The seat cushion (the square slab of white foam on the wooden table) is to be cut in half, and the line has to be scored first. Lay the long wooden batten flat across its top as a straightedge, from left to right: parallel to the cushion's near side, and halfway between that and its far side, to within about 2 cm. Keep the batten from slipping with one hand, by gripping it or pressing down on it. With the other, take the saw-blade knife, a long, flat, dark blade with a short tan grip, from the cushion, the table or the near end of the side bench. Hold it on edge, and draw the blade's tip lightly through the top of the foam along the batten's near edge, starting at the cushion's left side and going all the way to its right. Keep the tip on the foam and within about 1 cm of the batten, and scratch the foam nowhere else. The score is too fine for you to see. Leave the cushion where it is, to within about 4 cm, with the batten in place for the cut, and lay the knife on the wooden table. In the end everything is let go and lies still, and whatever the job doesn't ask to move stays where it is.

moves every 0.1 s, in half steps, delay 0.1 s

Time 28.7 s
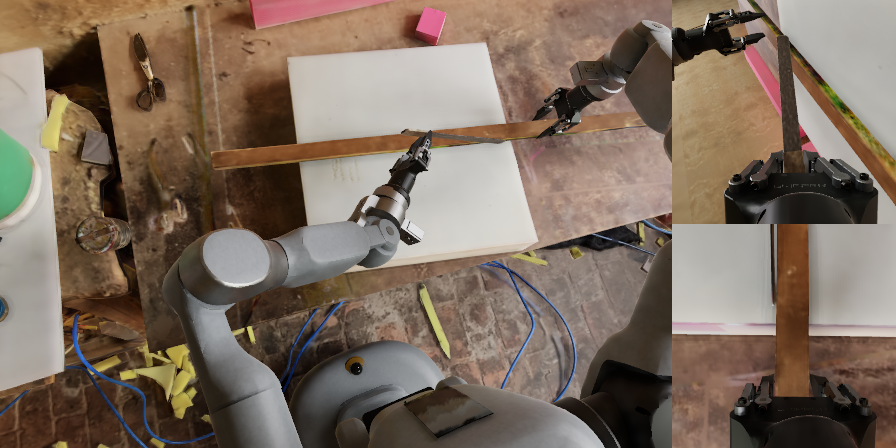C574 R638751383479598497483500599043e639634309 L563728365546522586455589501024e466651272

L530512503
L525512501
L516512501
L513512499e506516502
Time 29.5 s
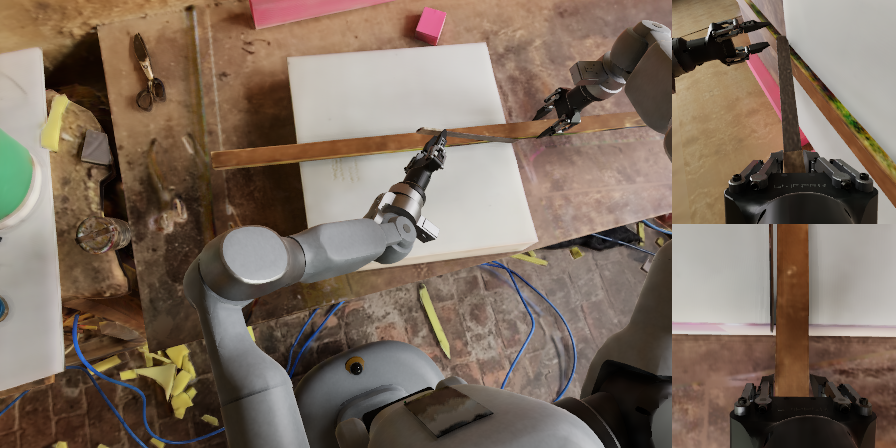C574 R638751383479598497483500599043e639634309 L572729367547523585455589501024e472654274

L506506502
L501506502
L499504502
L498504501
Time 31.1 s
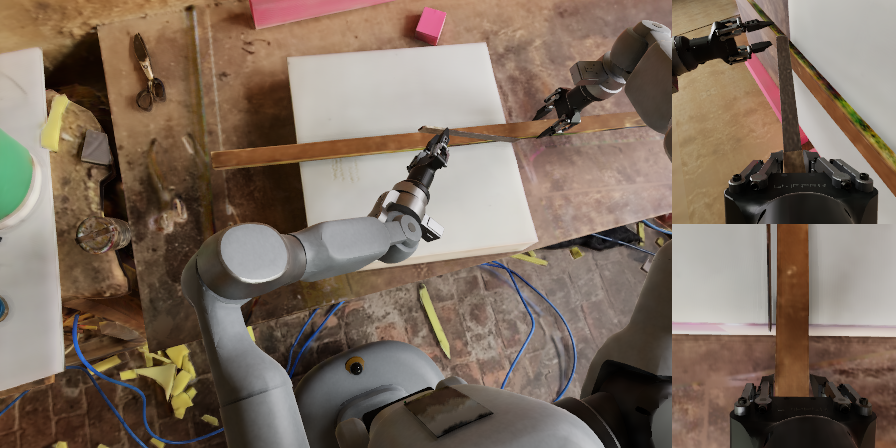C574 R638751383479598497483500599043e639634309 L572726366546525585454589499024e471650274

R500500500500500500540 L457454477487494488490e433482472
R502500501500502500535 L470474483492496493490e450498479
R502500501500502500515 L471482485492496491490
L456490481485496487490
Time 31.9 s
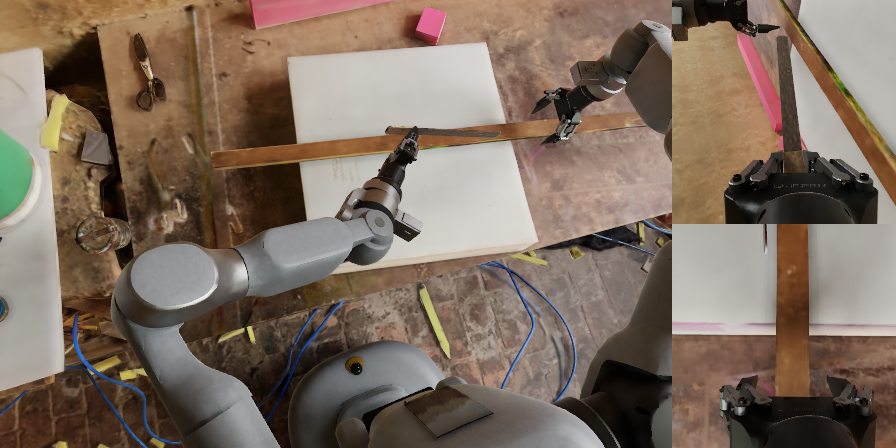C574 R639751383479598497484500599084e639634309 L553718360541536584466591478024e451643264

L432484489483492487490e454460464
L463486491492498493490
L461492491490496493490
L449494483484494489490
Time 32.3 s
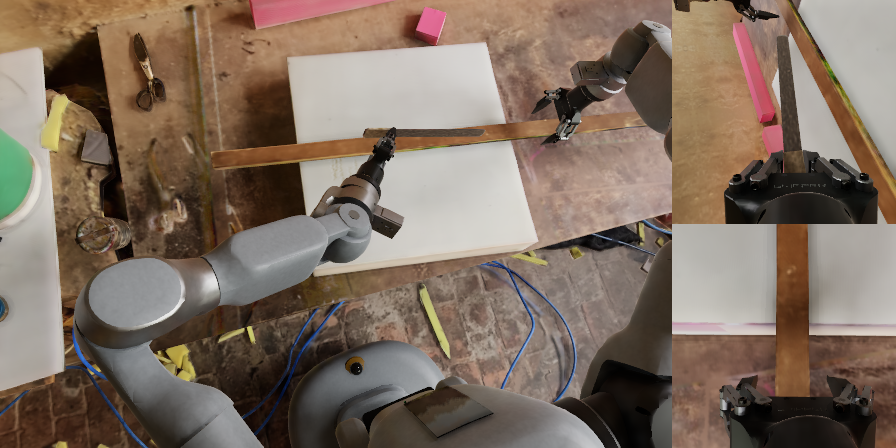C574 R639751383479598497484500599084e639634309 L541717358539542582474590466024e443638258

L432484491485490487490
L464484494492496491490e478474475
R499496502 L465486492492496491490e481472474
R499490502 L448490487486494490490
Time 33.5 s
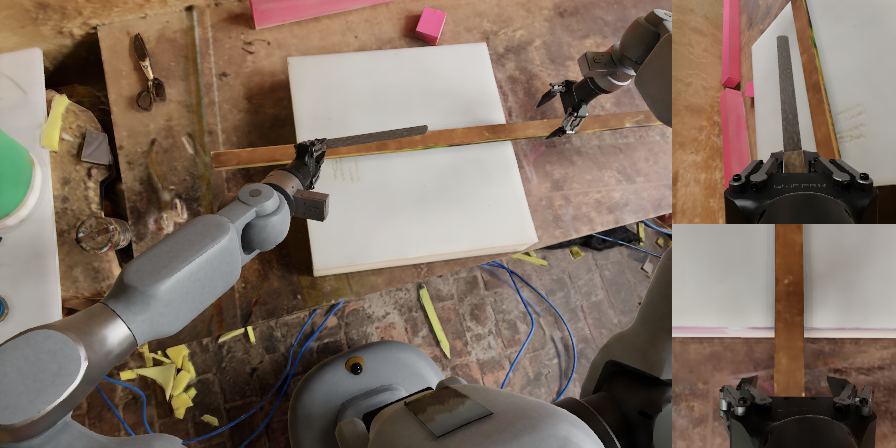C574 R638744383479598497484500599084e640629308 L507717351537560570500576435024e425631235

R504460501 L430502482484490489490
R502478499 L459498492493494494490
R502478499 L464502488493494494490
R505470497 L456514473488494490490
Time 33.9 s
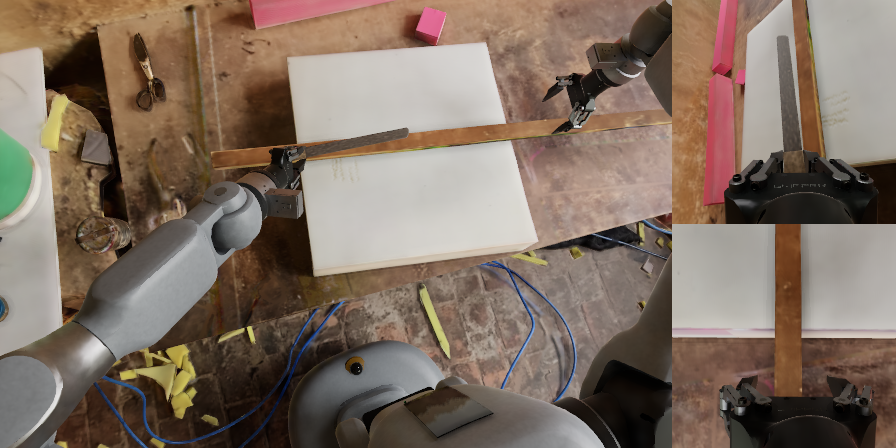C574 R639738384479598497484499599084e641626306 L497718347537565567507570429024e422631229

R506460502 L440518468486492490490
R504474501 L461508483492494493490
R504476499 L463508483492494493490
R505470497 L454514472488492490490
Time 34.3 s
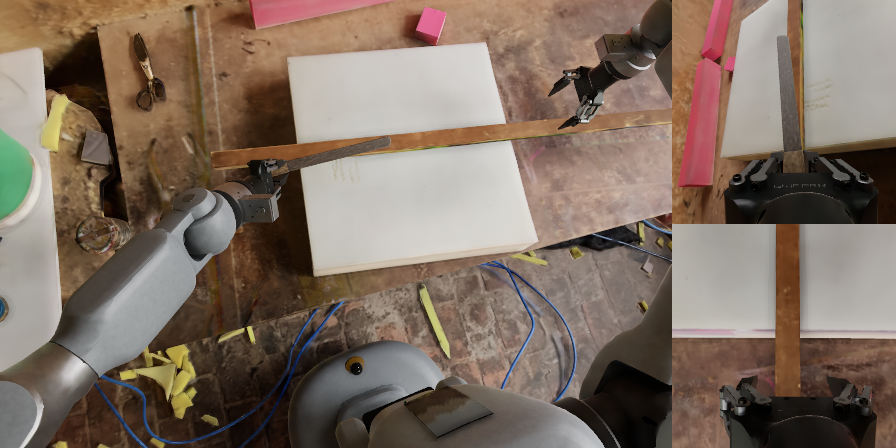C574 R640732384479598497484500599084e642622305 L488723340539569561516560422024e419632222

R506462502 L436520469486490490490
R504476499 L461508483492494493490
R504486499 L461508485491494495490
R502488499 L453514474488494492490
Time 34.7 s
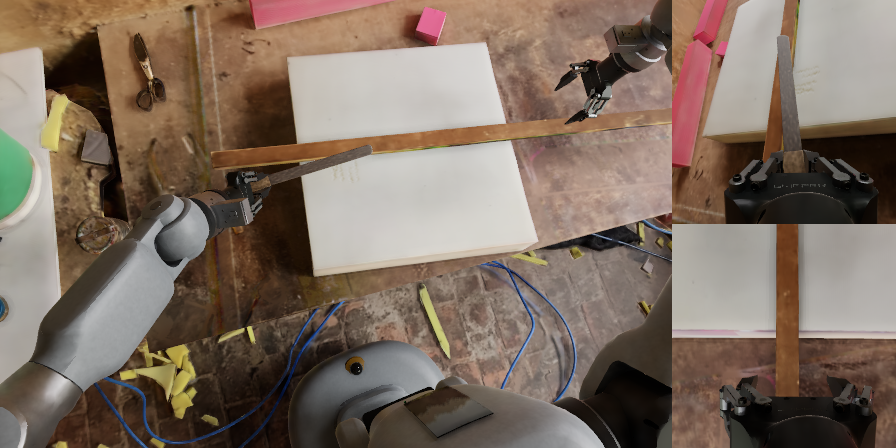C574 R640726384479598497484499599084e642620304 L479727334540572556523551417024e416633216

R502486499 L436520471486490490490
R502490501 L457512483492492493490
R502496501 L459514482492494493490
L454518472488494490490
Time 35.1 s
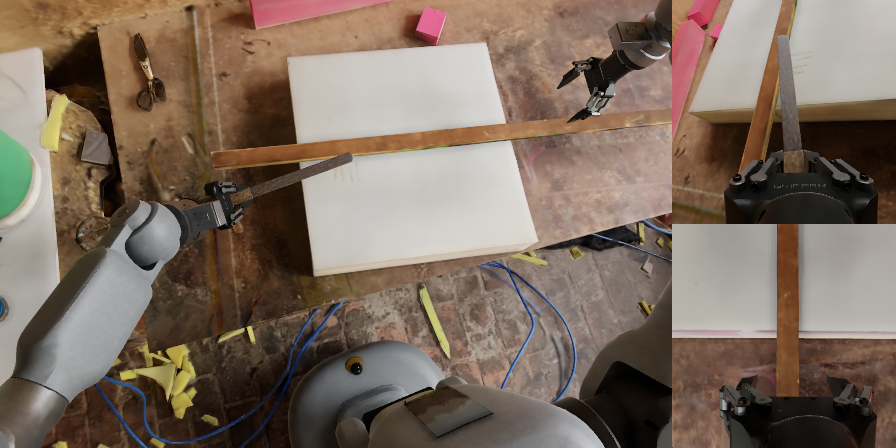C574 R640724384479598497484500599084e642619303 L469730329542575551530541414024e415634212

L434524468486490492490
L457514481491492495490
L459512482492494493490
L452520472486494490490
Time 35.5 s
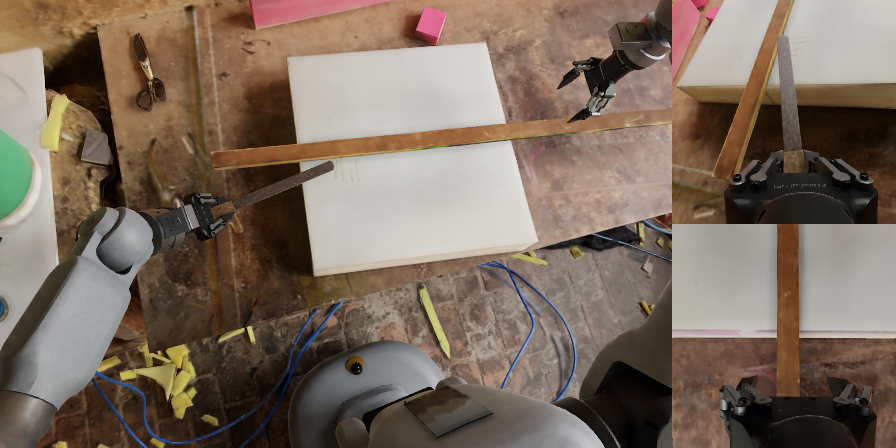C574 R640724384479598497484500599084e642619303 L460734322544577546537531412024e414635208

L432526468486488492490
Re491494504 L455516483491492495490
Re489492503 L459514482491494495490
L453518474488494492490
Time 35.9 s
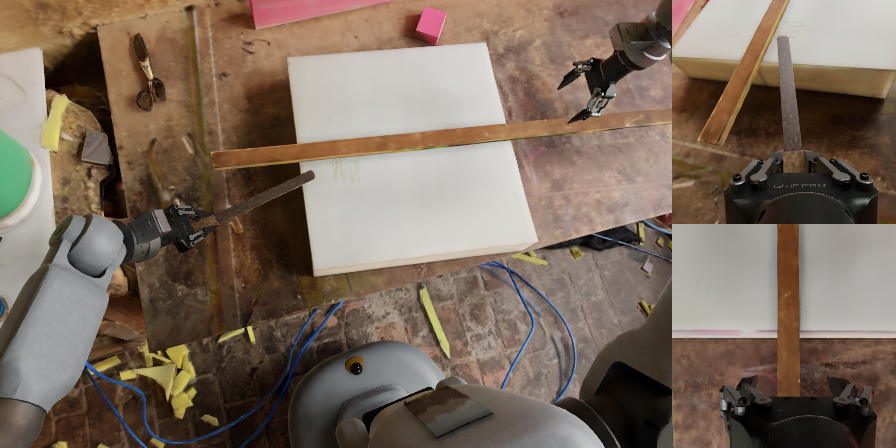C574 R641724383479598497485500599084e642619304 L451738317546579541543521412024e414637206

L437526467486490492490
L454518480491492495490
L458524486493494496490
L457534481492494493490
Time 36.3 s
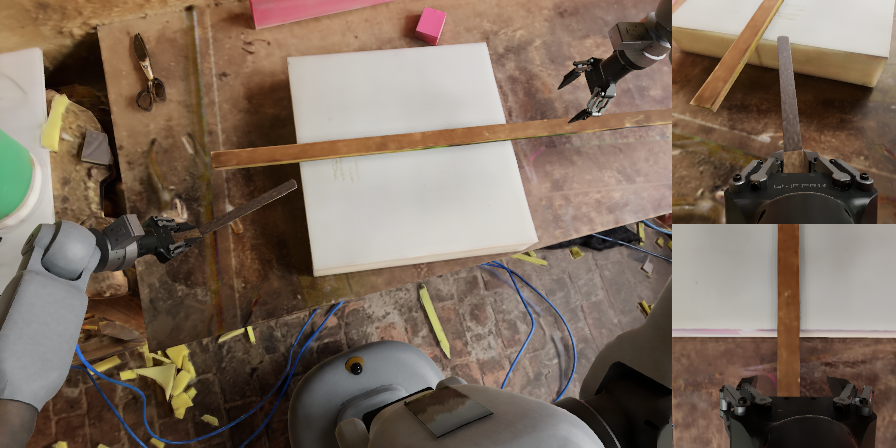C574 R641724383479598497484500599084e641618304 L442743310550580535548509413024e413639207

L450542479491494495490
L458550486494496498490
L469558493
L473556492498498499490
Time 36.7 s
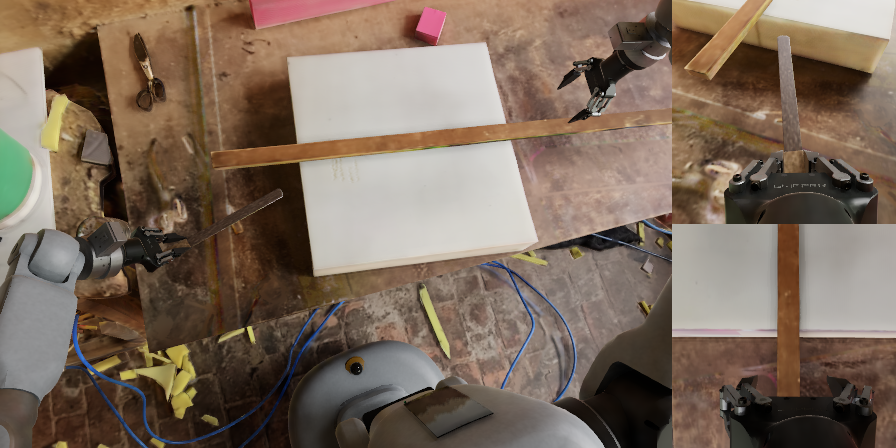C574 R641724383479598497484500599084e641618304 L434752306551580532550502414024e414642210

L474554497
L475552499
L478546498e510510536
L483528501500498500490e510500532
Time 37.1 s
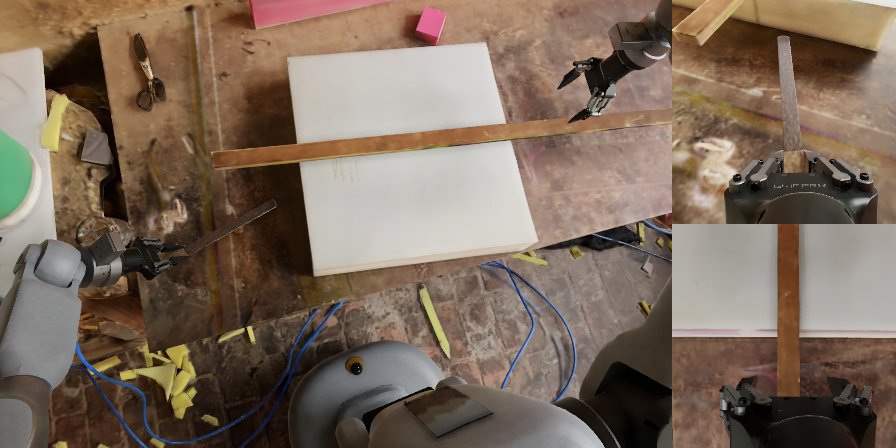C574 R641724383479598497484500599084e641618304 L430763304552579531551500414024e415648215

Re491494504 L487524502
Re489494503 L490522505
R504500499 L496524501
L494518505e508498523
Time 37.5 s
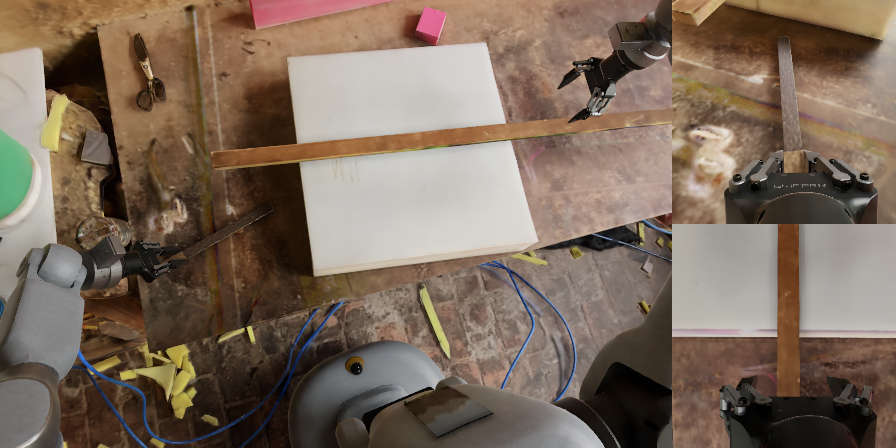C574 R641724383479598497484500599084e640618304 L428768304552580531551499414024e416649219

L498514506e509494526
L495510503
L494506507
L498508508
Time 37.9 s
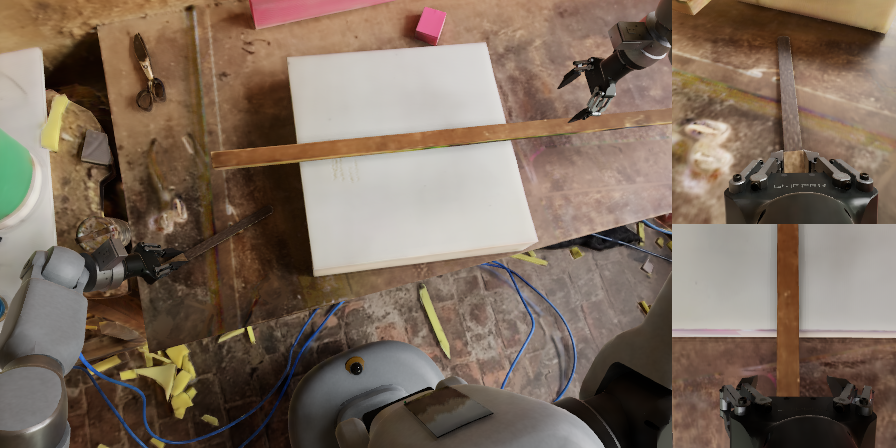C574 R641724384479598497484500599084e640618304 L428772304552580531551499414024e418649223

L501512504
L499508504e508494521
L500504506e507492519
L496500505
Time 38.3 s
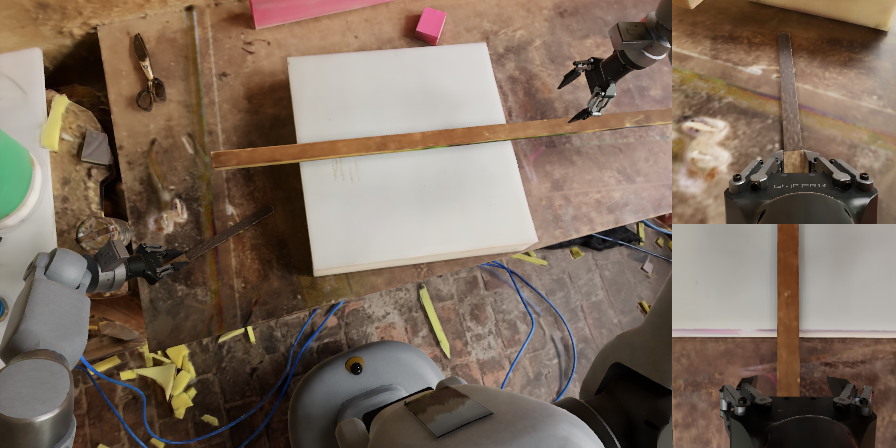C574 R641724384479598497484500599084e640618304 L428774304552579531552499414024e419650225

L496498505
L496498505
L497498503
L499498504
hold
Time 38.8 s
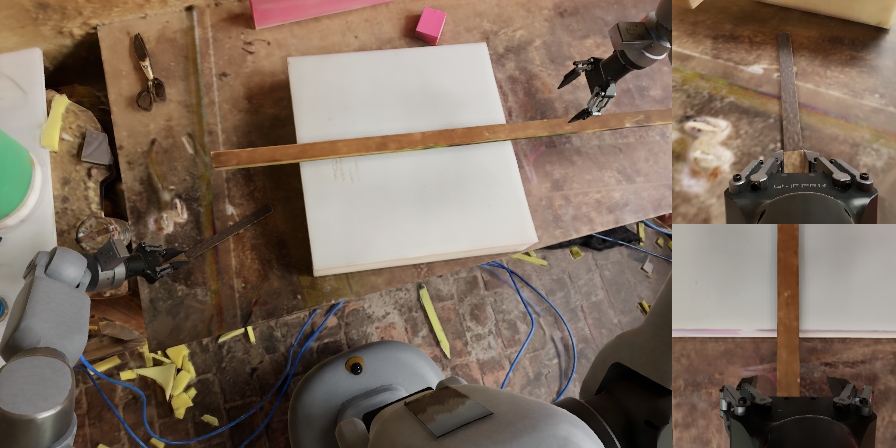C574 R641724384479598497484500599084e639618304 L428774304552580531552500414024e419649226

hold
hold
hold
L500500500500500500526
L500500500500500500526
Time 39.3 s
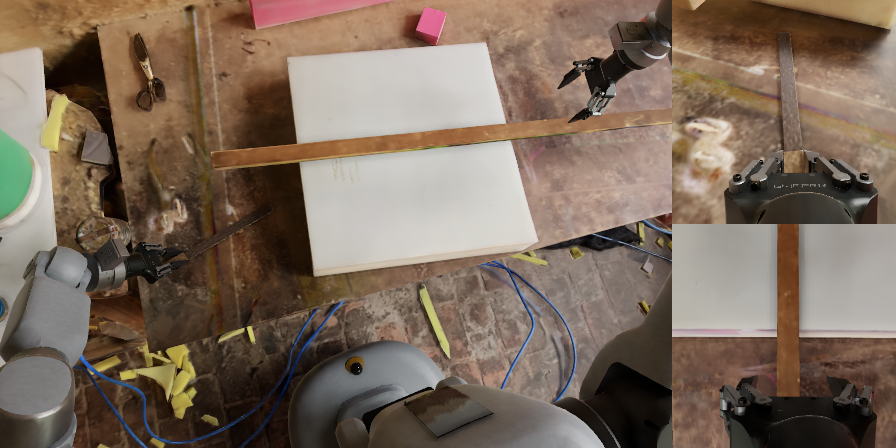C574 R641724384479598497484500599084e639618304 L428774304552580531551500414026e419649226

L500500500500500500521
L500500500500500500506
hold
hold
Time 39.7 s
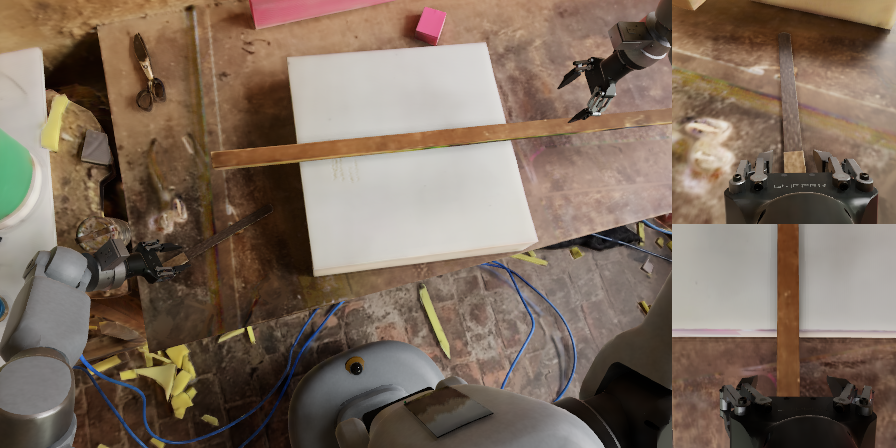C574 R641724384479598497484500599084e639618304 L428774305552580531551500414049e419649226

hold
L498478499
L496456499
L486424492
L478406481
L475410485
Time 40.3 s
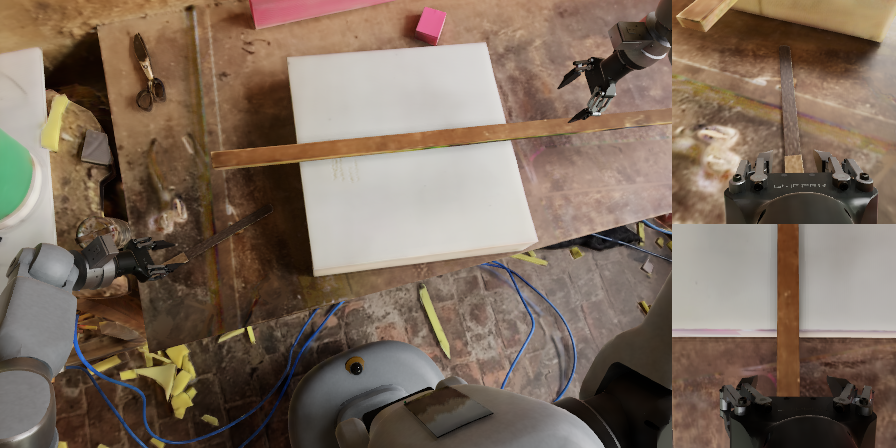C574 R641724384479598497484500599084e639618304 L425762303552580531551500414049e417642221

L481424486
L493460490
L499488496
L504504493
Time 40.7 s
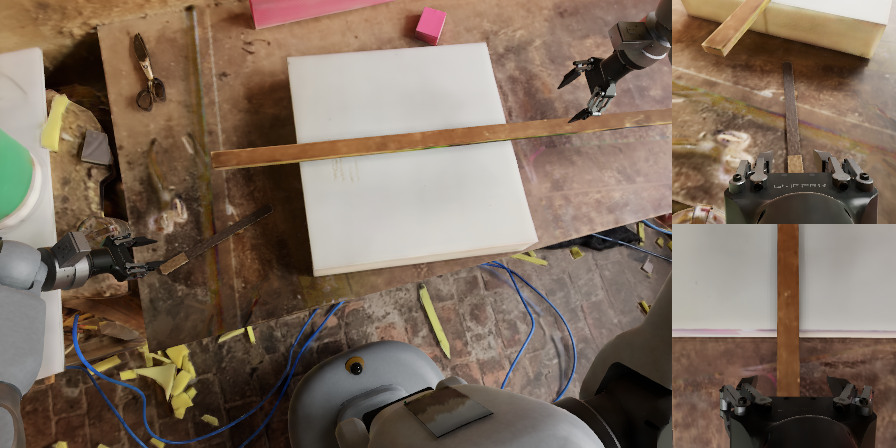C574 R641724384479598497484500599084e639618304 L422749302552579532552501414049e415635214

hold
hold
hold
hold
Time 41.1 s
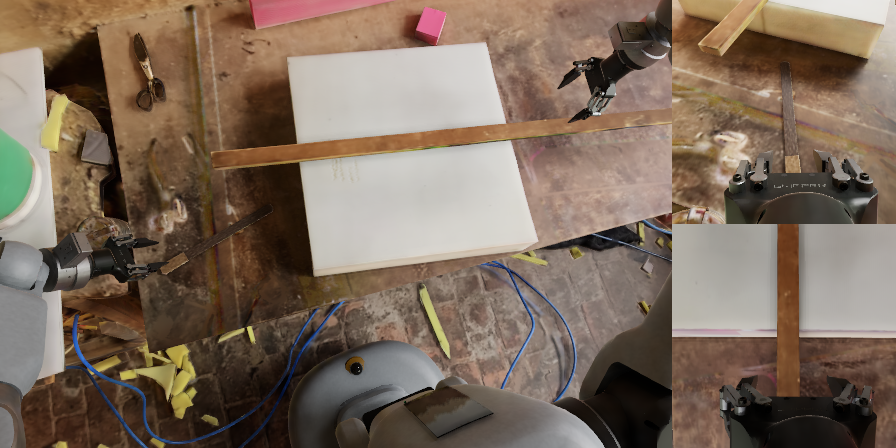C574 R641724384479598497484500599084e639618304 L422749301552580532551501414049e415635214

hold
hold
hold
hold
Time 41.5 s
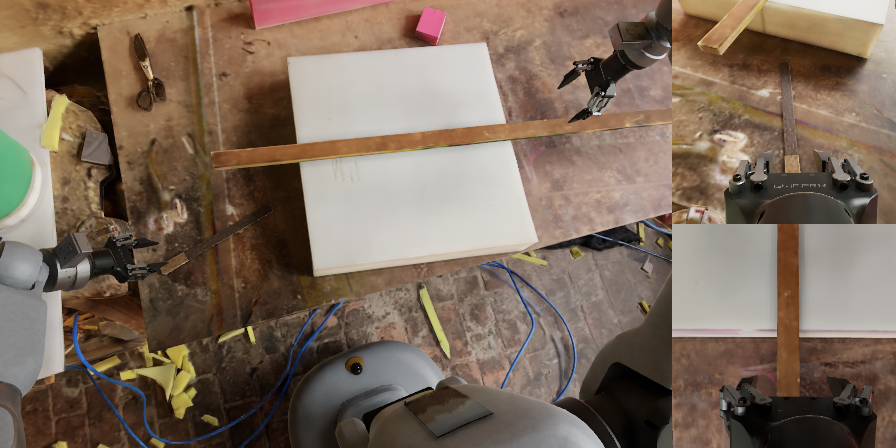C574 R641724384479598497484500599084e639618304 L422749301552580531551500414049e415635214

hold
hold
hold
hold
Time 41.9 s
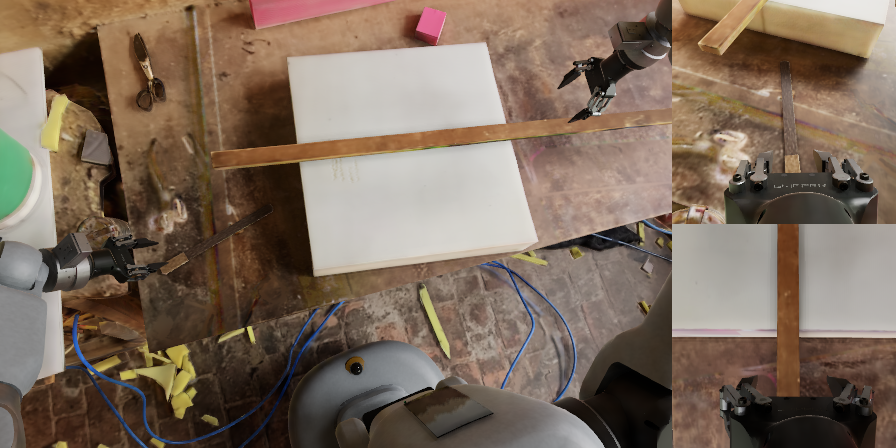C574 R641724384479598497484500599084e639618304 L422749301552580531551500414049e415635214

done
